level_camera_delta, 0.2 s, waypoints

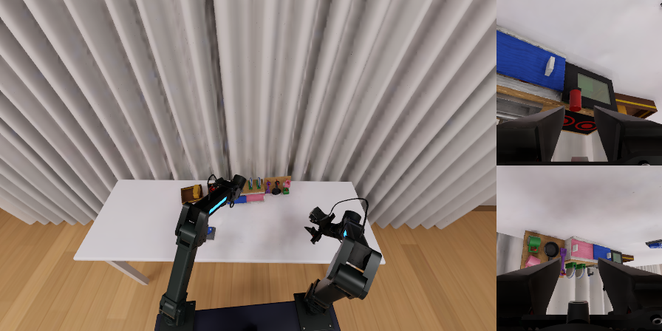R 278 863 426, -53 66 53, -71 0 -70, 42. L -128 898 595, -33 83 44, -81 -1 -58, 31. Camera 1016, 0 73 68, 100 0 0

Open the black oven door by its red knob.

R500500500500500500501 L502500506503500501499
